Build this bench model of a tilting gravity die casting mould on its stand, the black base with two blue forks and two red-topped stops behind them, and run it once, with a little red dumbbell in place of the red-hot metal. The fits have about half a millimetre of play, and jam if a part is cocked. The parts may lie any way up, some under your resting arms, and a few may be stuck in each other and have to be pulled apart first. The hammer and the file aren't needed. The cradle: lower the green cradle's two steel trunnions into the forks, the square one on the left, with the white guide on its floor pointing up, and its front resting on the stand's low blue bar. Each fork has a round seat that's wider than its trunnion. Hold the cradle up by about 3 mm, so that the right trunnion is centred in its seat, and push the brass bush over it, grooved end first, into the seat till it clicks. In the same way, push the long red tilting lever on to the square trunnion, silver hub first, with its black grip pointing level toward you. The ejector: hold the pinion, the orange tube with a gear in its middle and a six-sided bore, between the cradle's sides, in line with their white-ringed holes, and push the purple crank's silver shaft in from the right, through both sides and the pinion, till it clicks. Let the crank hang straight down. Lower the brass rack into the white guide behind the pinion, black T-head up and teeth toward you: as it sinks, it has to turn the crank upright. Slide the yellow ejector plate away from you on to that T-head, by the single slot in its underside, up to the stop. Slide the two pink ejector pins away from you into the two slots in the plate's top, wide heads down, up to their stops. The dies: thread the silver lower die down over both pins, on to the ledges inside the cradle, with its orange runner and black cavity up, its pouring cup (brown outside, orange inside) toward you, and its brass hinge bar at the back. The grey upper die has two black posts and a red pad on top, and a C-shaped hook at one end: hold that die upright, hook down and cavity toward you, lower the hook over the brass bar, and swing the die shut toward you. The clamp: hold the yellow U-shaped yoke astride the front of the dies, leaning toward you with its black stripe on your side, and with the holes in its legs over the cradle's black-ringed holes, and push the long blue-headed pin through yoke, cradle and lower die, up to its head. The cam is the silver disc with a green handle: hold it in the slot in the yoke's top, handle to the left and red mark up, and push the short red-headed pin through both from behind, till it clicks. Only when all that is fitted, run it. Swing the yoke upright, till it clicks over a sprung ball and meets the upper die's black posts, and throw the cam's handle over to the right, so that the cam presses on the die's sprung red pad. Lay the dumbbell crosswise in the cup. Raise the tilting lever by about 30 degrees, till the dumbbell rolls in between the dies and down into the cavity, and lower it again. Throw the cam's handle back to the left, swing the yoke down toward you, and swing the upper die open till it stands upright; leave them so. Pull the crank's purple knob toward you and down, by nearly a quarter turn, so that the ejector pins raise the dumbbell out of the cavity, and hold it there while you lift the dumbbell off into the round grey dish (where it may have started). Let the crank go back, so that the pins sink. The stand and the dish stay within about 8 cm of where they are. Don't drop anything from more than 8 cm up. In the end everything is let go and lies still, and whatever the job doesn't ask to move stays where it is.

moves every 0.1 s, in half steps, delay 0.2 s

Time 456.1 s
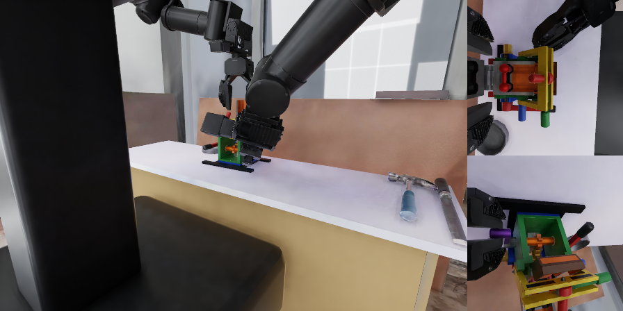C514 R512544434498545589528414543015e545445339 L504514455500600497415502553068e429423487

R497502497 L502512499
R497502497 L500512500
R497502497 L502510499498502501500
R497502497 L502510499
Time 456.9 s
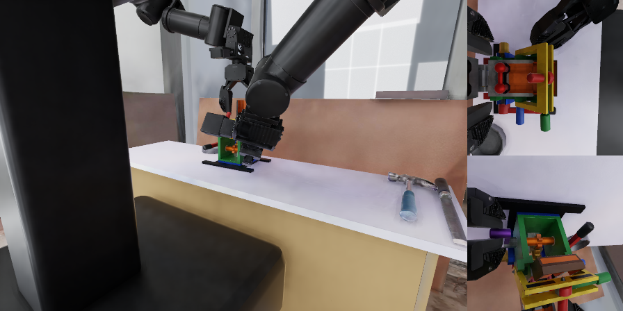C514 R512544434498545589528414543015e545445339 L504519455500600495416503554068e430424486

R497502497 L502510499
R497502497 L499512498
R497502497 L500512497
R497502497 L500512497
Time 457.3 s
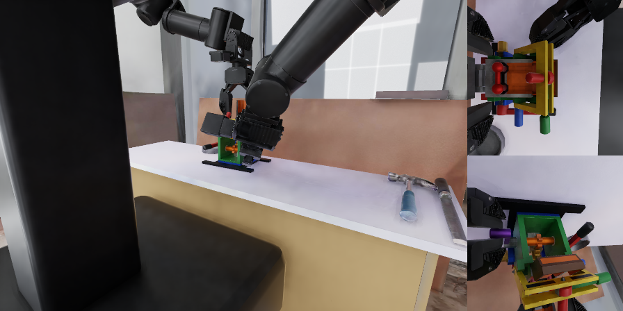C514 R512544434498545589528414543015e545445339 L504521455500600495416503554068e430425485

R497502497 L502510499
R497502497 L500512497
R497502497 L500512497
R497502497 L500512497
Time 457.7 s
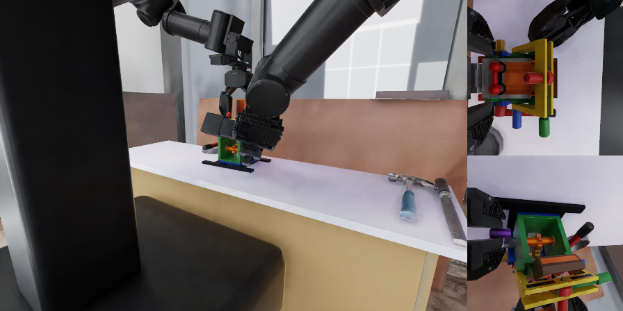C514 R512544434498545589528414543015e545445339 L504523455500600495416503554068e431426485

R497502497 L500510500
R497502497 L500506500
R497502497
R497502497
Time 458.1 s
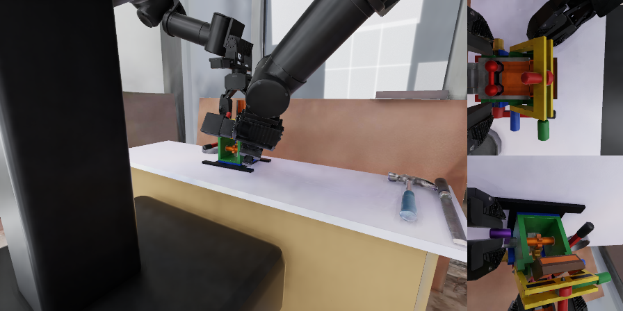C514 R512544434498545589528414543015e545445339 L504525455500600495416503554068e431427484

R497502497
R497502497
R497502497
R497502497
R497502497
R497502497 L502500499498500501460
R497502497 L502500499498500501460
R497502497 L500498500500500500460
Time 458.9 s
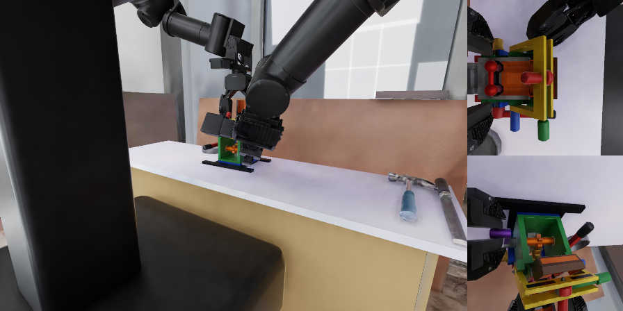C514 R512544434498545589528414543015e545445339 L504526455500600495416503554064e431427484

R497502497 L500498500500500500460
R497502497 L501498502500500500460
L500500503500500500460
L500454503
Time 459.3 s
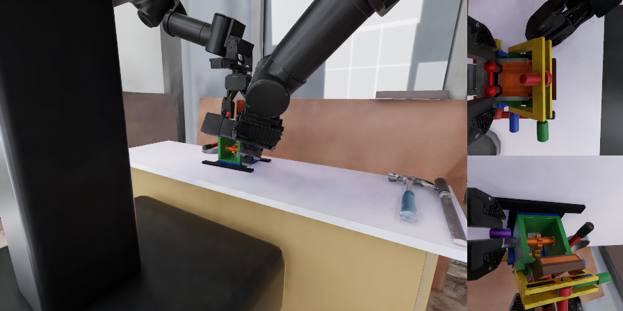C514 R512544434498545589528414543015e545445339 L504526455500600494416503554051e431427484

R497502497 L500408503
L508430506
R497502497 L507476505
R497502497
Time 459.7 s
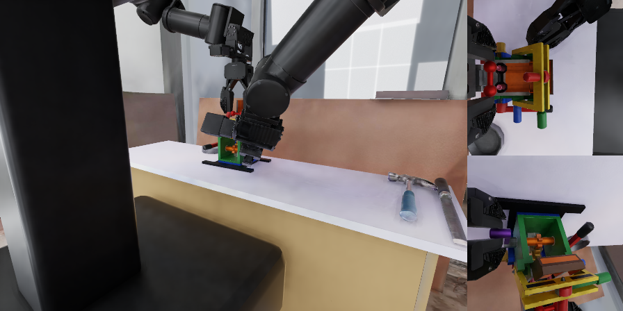C514 R512544434498545589528414543015e545445339 L503516454499600494416502555051e430424486

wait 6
L498456504
L496410508
L493418532502508496490
L480450551502514496490
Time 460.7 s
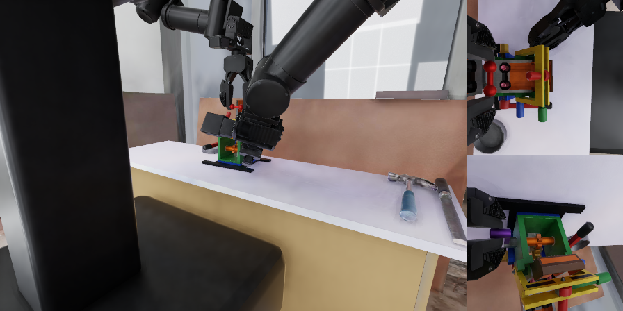C514 R512544434498545589528414543015e545445339 L502509455498600494416502555051e428421488

L469468556503514500490
L470478557503516497490
L468490561503516497490
L465498567504516499490
